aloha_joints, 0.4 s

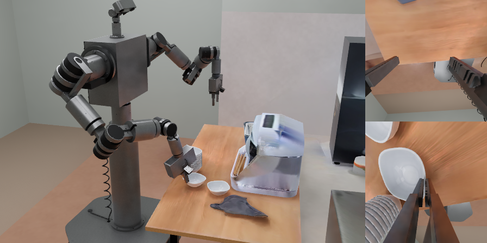R joints 140 -82 11 71 50 -62 -90, 417 -178 55, 15 29 -94, -43 -84 -33, 3. L joints -126 -59 131 -115 -51 116 -55, 380 436 250, 1 -1 -100, -1 -100 1, 78. Camera 937 -1682 922, -32 88 -34, 94 34 0
[-2.199, -1.037, 2.293, -2.014, -0.897, 2.028, -0.959, 1.00, 2.437, -1.439, 0.192, 1.239, 0.880, -1.084, -1.574, 0.04]

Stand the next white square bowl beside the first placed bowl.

[-2.199, -1.037, 2.293, -2.014, -0.897, 2.028, -0.959, 1.00, 2.429, -1.441, 0.191, 1.222, 0.878, -1.062, -1.586, 0.00]
